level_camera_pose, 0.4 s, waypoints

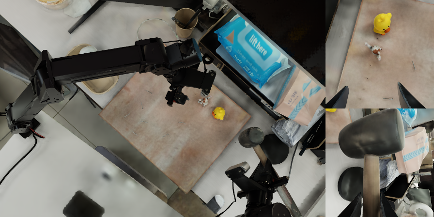R 289 875 1, 34 50 80, 51 -81 29, 20. L 84 900 228, 44 89 -16, -38 2 -93, 64. Camera 1022, 0 98 18, 100 0 0
R572719250534550580551419529020 L521725307544589484462502407064

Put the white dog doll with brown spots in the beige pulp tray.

R572719250534550580551419529000 L528731303543588480458500409065
